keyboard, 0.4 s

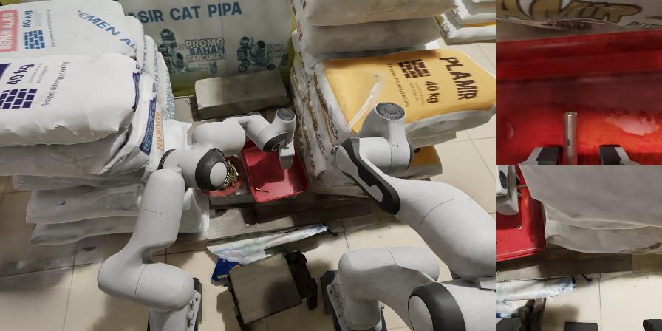R 337 879 502, -2 100 1, 100 2 7, 78. L 123 1179 733, 0 100 -1, 18 -1 -98, 27. Camera 1302, -2 87 50, 100 2 0

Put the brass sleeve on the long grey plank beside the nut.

L> x14
